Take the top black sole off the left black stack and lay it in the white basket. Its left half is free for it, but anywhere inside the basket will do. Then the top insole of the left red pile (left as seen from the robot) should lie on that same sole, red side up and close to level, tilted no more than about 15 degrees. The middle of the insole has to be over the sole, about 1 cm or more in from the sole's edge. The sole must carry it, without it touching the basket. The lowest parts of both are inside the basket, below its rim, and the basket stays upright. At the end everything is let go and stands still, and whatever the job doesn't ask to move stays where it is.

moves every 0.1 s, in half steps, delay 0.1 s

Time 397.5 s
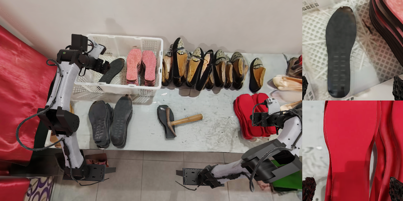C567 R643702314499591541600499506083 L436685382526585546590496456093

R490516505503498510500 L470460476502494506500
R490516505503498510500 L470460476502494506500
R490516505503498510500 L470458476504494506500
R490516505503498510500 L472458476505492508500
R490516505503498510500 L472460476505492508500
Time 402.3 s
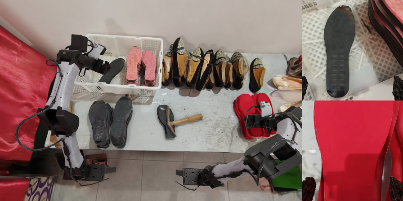C567 R642715316494591542600503507082 L436685382527585545589495456093

L494500496
L496500496
L496500496
R502500500498500498495 L496500496
R502500500498500498495 L494500496
R502500500500500498492 L494500496
R504498500500502498492 L496500496
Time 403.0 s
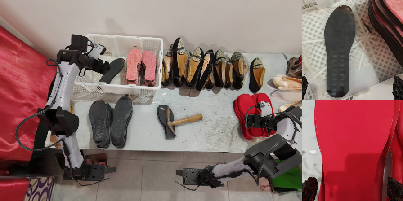C567 R642715316494591542600503507077 L436685382527585545590495456093

R504498498500502498492 L498500496
R502500496498502500492 L498500496
R502500496498500500492 L496500496
R502500496498500500495 L496500496
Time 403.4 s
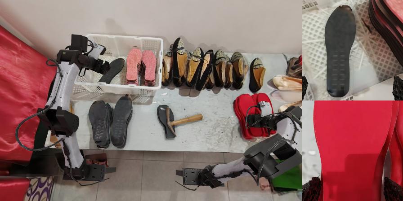C567 R642715316495591542600503507071 L436685382527585545590495456093

R502500496498500498495 L498500498
R502500496498500498506 L498498498
hold
R502500496
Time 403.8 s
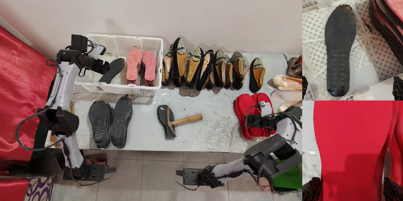C567 R642715316495591542600503507071 L436685381527585545590495456093

R502500496
hold
hold
hold
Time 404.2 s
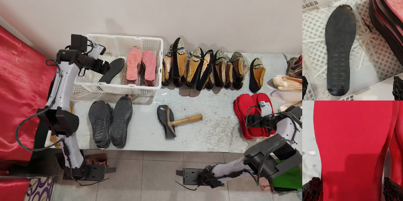C567 R642715316495591542600503507071 L436684381526585545590495456093

hold
hold
hold
hold
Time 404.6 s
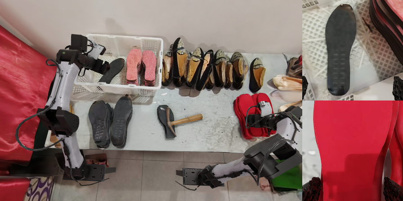C567 R642715316495591542600503507071 L436685381526586545590495456093

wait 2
R500496498
R500492498
R494470498
R490450499
R480424500
R468404499
R444390500506494502500
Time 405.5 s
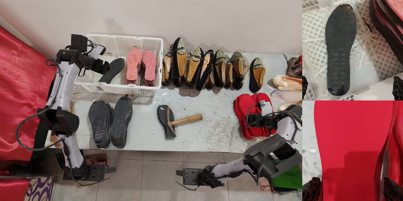C567 R642712316495592539600502507071 L436685381526586545590495456093

R426384502508488501500
R432406499506488504500
R444432498506490504500
R460454497504492506500
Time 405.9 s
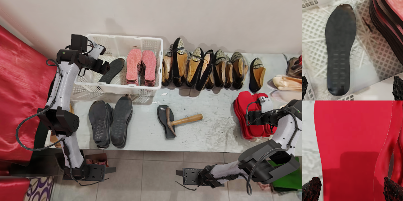C567 R634701316495592539599501512071 L436685381526586545590495456093

R466462497504494504500
R466460499506492504500
R472458502508494501500
R474458502508494501500
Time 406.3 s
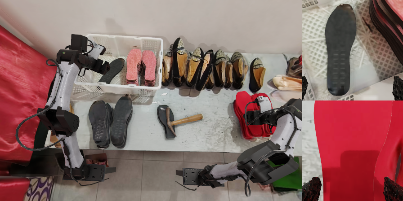C567 R632700316493592538599502513071 L436685381526586545590495456093

R474460502508494501500
R476462502508494501500
R478462502510494501500
R482464501510494501500
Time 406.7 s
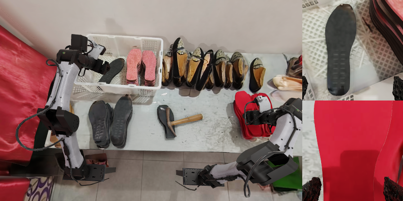C567 R630700316492592538599503514071 L436685381526586545590495456093

R482464501510496501500
R482466501508496501500
R482466501508496501500
R482466501508496501500
R482466501508496501500
R482466501508496501500
R482466501508496501500
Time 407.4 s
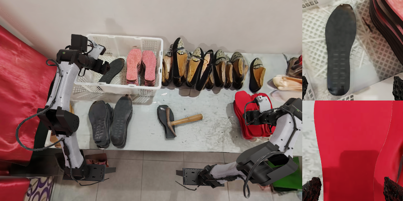C567 R630699315492592538599502515071 L436685381526586545590495456093

R484470503508496501500
R489476507508496501500
R495486508506498502500
R497492508506498502500
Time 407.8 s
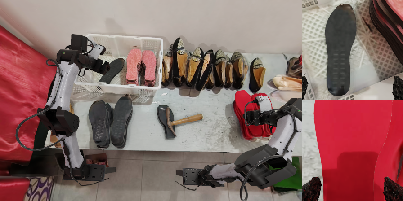C567 R628696315492592539599502516071 L436685381526586545590495456093

R499492508506498502500
R499492508506498502500
R499492508
R499492508
R499494508
R499494508
R500494506
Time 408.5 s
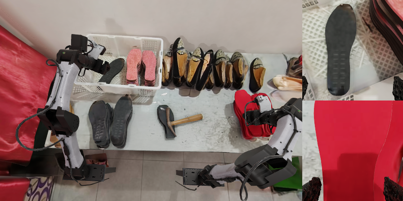C567 R628696315491591540599502517071 L436685381526586545590495456093

R502494506
R502494504
R502494504
R502494504
R502496504
R502496504
R502496504
R502496504
R502496504
R502496504
R480490502502492500500
R458482497502484500500
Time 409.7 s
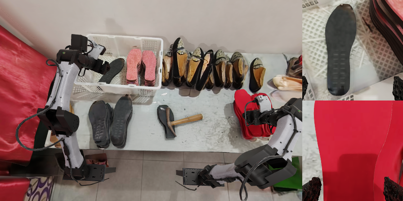C567 R628695315491591541599502517071 L436685381526586545590495456093

R431476493502474502500
R411476487500468504500
R400484482498466506500
R424504480495476508500
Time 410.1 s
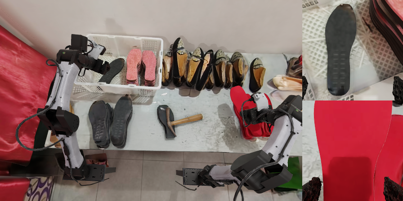C567 R619688317489589544596497529071 L436685381526586545590495456093

R422512476491476511500
R420514476491474511500
R404510476491468511500
R422510476493474509500
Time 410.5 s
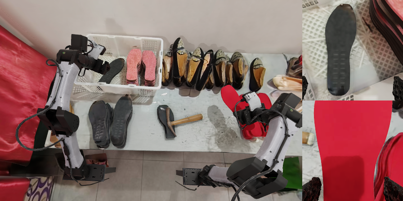C567 R608685316483589543591497542071 L436685381526586545590495456093

R422512478493476509500
R418518482493474509500
R403522486495470508500
R425522486495478508500
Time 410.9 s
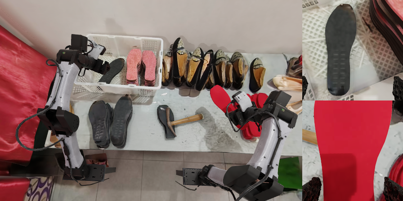C567 R594682316475588541582496557071 L436685381526586545590495456093

R427522488496478506500 L505494486502506500500
R425522494496476504500 L508488471502512500500
R409528497498470504500 L513484459504516500500
R434526497496478504500 L511470463506514498500
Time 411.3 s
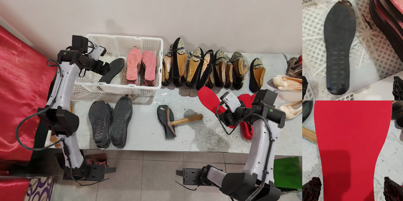C567 R581682315469587538572496569071 L435689379526588541589495455093

R440524501500482504500 L520440448514522497500
R438522507504480502500 L527422434518530495500
R421522510506474502500 L533422413516538495500
R441520511504482502500 L531432431516532495500
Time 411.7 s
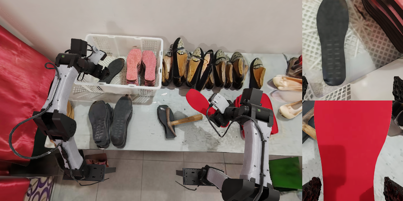C567 R571683315464586535563495577071 L436685373529587540585496448093

R445520514504484502500 L534442429514534495500
R441522515504482502500 L538454419510536495500
R425522516506476502500 L543454404508540495500
R443522513504484502500 L536454421508534495500
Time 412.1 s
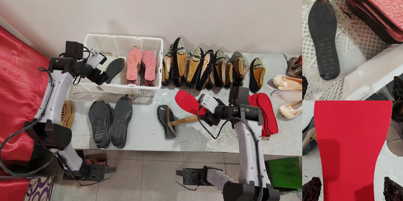C567 R560682316459585533551491585071 L439679364534585540578499437093

R443520515504486502500 L537456415510536495500
R437520517506482502500 L541466406508538497500
R421520518506476502500 L544474394506540498500
R417524521506474500500 L550474398510542499500
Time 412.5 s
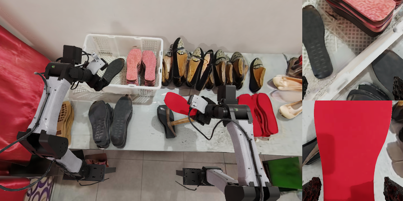C567 R547682316454583531536486592071 L444674353540583538566502425093

R416526525506476500500 L552482400514542499500
R416528529506476500500 L550492404514542499500
R416526533508476499500 L551494412516542499500
R417520537510476499500 L552492422520542498500
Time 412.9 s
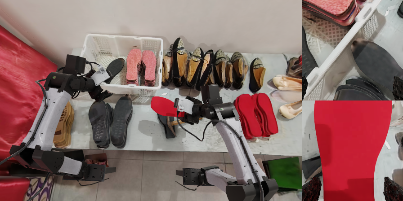C567 R534683316449582525521484596071 L449674341544583533553506415093

R415514541512476499500 L552492424522542498500
R411510543514474499500 L550494424522540498500
R413512541514476499500 L548492426522538498500
R421514538514478497500 L543492432522536496500
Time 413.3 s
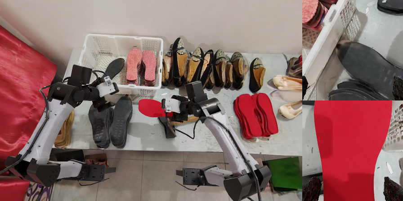C567 R520683317445581519506481598071 L456675331548582530537513408093

R437516535512482497500 L536492445518530497500
R449516536512486497500 L528494454516524497500
R457518536512488497500 L527494460514522497500
R461520533510490497500 L523496460512518497500
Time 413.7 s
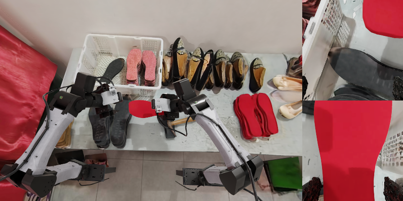C567 R510683319443580516494477597071 L461675324551581529524519405093

R464520531508492497500 L517496465510516497500
R472520530508494497500 L512494469510514497500
R474520530508496497500 L510496473508512497500
R476520530506496498500 L510496473508512497500
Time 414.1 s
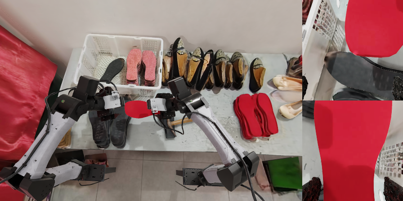C567 R506683319442580515489474596071 L464676321553580528518522404093

R474522530506496496500 L512496471508512497500
R478522530506498496500 L510496473508510495500
R482524526504498496500 L508494475508508495500
R484524525 L506494477506508496500
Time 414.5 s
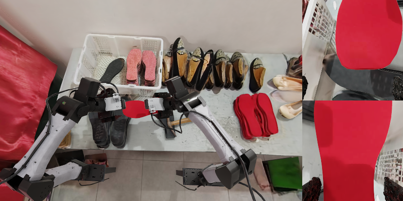C567 R503682320441580514486473595071 L465676319554580528515523404093

R488524527 L504494480506506498500
R490526527 L504496480506506498500
R492526525 L505496482506506498500
R492526525 L503496482506504498500
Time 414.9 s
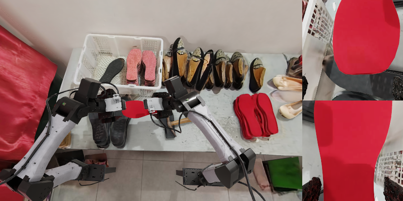C567 R503682320441580514485473595071 L465676318554580528514524404093

R492526525 L501496484504504498500
R492526525 L501496484504504498500
R492526525 L499496484504504498500
R492526525 L499496484504504498500
R496522522 L501496484504504498500
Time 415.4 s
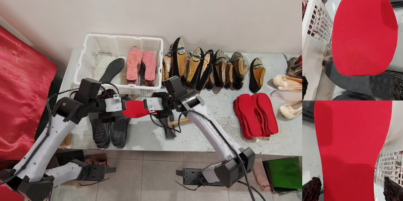C567 R502683321441580513485473595071 L466676318554579528514524404093

R497512518 L501496484504504498500
R499500510 L501496484504504498500
R500498506 L499496484504504498500
R500498506 L499496484504504498500
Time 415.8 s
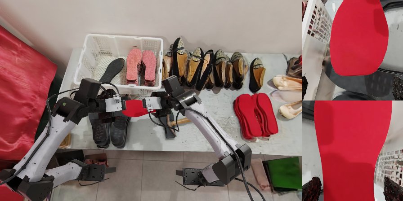C567 R502686323443581514485473595071 L465676318554579528514524404093

R500498504 L501496486504504498500
R500498504 L501498488
R500498504 L501498488
R500498504 L501498488
R500498504 L501498488
R500498504 L501498488
R500498504 L501498488
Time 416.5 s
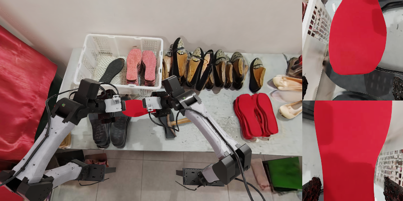C567 R502686323443581514485473595071 L465676318554579528513525404093

L501498490
L504496494
L504498498
hold
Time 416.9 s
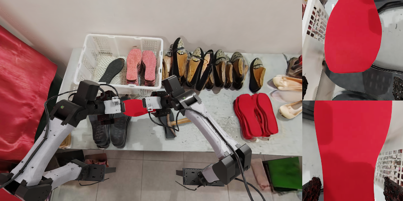C567 R502685323443581515486472595071 L465675316555579528513526404093

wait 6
L518522505502500498500
L529540512506500500500
L529540512
L528528522508492499500
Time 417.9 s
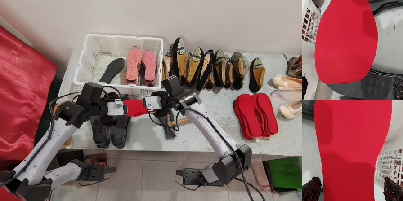C567 R502685323443581515486472595071 L468680315556578526509526404093

L525516532508488499500
L522520530506488502500
L518522529502488504500
L514528527500488504500
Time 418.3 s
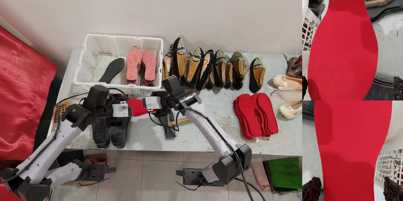C567 R502685323443581515486472595071 L473681316558576529509530405093

L508530525498488506500
L506528524496488506500
L508526523496488506500
L510526521496488506500
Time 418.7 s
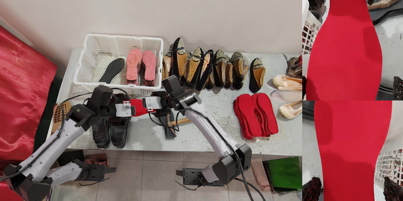C567 R502686323443581515486472595071 L476683318558575530509531405093

L506522520496488504500
L504520520496490504500
L501522518496490504500
L501522518496490506500
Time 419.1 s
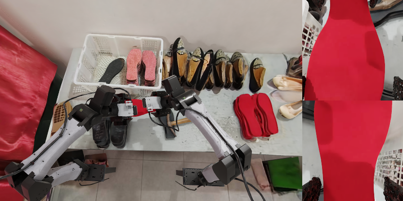C567 R502686323443581515485472595071 L478683318558575531510531406093

L499520516496490506500
L497520516496490506495
L495520516496490506495
L495520516496490506492
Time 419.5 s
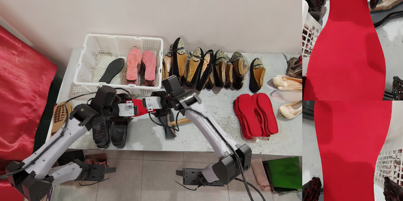C567 R502686323443581515485472595071 L478683319558575532510532406089

L495520514494490504492
L495520512494490504492
L495520508492492505492
L495522508492492505495
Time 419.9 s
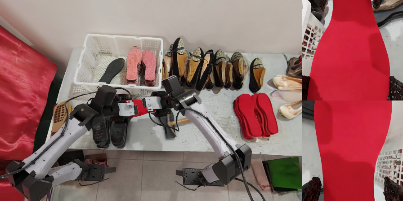C567 R502686323443581515485472595071 L478683319558575533510533406083

L495522508492492505495
L495520508492492505506
L495520508492492505500
L495520508492492505500
L495522508492492505500
L495522508492492505500
L495520508492492505500
L495520508492492505500
L495520508492492505500
L495520508492492505500
L495518508492492505500
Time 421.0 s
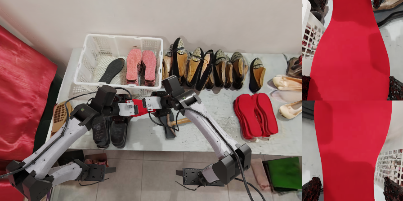C567 R502686323443581515485472595071 L478684319558575532510533406083

L494518506494492504500
R498494498 L494512504494492504500
R498492498 L492510505494492504500
R498492498 L492510505494492504500
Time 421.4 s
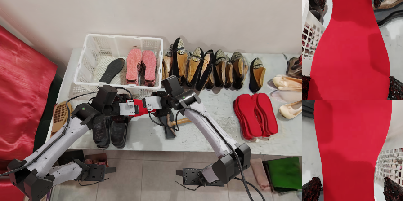C567 R502687324444581515485473595071 L479685320557576532510532406083

R498492498 L492510505494492504500
R498492496 L492510505494492504500
R498492496 L492510505494492504500
R498492498 L492510505496492504500
R496492496 L492508503496492502500
R496492496 L492506503496492502500
R496492496 L492506501496494502500
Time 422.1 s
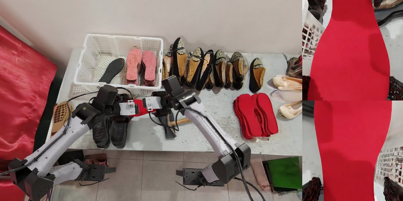C567 R502687324444582515486473595071 L479685320557576531510531406083

R496492496 L492506501496494502500
R496492496 L492506501496494502500
R496492496 L492506501496494502500
R496492496 L492506501496494502500
R496492496 L494506500496494502500
R496492496 L494506500496494502500
R496492496 L494504500496494502500
R496492496 L494504500
R496492496 L494502502
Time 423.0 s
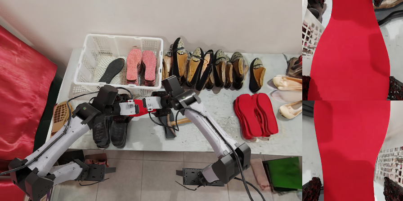C567 R502687324444582515486473595070 L479686320557576531512530405083

R496492496 L494502502
R496492496 L494500502
R496492496 L496500502
R496492498 L496500502
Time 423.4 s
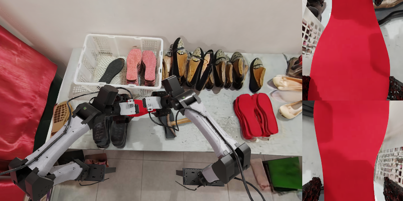C567 R502687323444582515486473595070 L479686320556577531512529405083

R496492498 L496500502
R496492498 L496500502
R496492498 L496498502
R498494498 L496498502
R498494498 L496498502
R498494498 L496498504
R498494498502498502525 L498498504504500502508
R498494500502498502525
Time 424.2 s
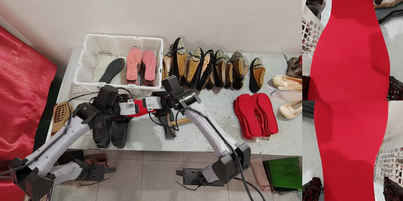C567 R501686323442580514485472595079 L478687320554578531515528405083

R504500500502500498515 L502492500506506500500
R510514501499502492500 L508482499508510495500
R514520503497504490500 L510480497509512493500
R516524503497504488500 L512478497509512493500
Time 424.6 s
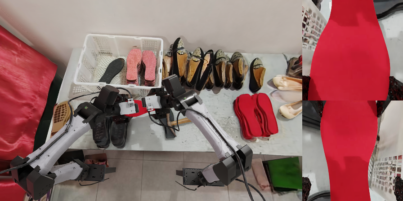C567 R500683323438577515485470594093 L476689320551580531517526405083

R516524503497504486500 L514478499511514493500
R518524503499504486500 L514478497511514493500
R534514501497506486500 L514478497511514493500
R548502500497506486500 L514478499511514493500
R574488496493514487500 L501474510507510491500
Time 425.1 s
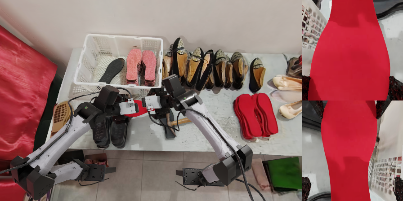C567 R499682323437576515485470594093 L476689320551580532517526405083

R596480492489520485500 L488470521505504490500
R601482486485522483500 L482466528503502488500
R593494481478524482500 L473454542501500482500
R580510478472526482500 L472444550498498478500
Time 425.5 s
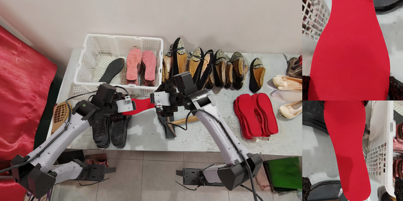C567 R509674324437575521494469595093 L471690324548582532523524406083

R578522478469530482500 L466440557496496476500
R565528479470526482500 L483448537498504478500
R565524481472528482500 L477448542500500478500
R567520481473530484500 L461440559504492480500
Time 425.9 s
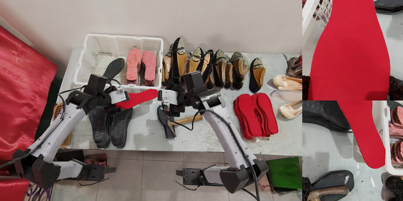C567 R516672323439576522504475597093 L465688330551582527531512406083

R575516482471534484500 L446436579504486480500
R567518485475530484500 L456438574511488483500
R567518483472530482500 L448440580511482487500
R569520480470530482500 L435440593513474491508
